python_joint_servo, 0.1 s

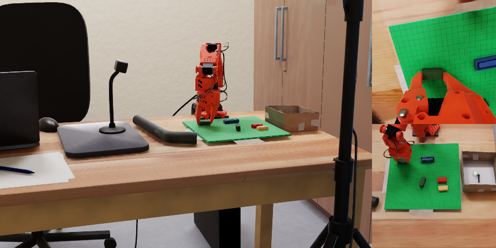R joints 24 -10 36 65 -71, 144 -72 16, -1 0 -100, 14 99 0, 30. Camera 1508 -502 352, -94 25 -24, 26 97 0
arm.servo_j([0.424, -0.181, 0.635, 1.127, -1.238])
arm.gripper.move(0.030)

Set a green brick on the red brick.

arm.servo_j([0.295, -0.170, 0.463, 1.276, -1.345])
arm.gripper.move(0.024)
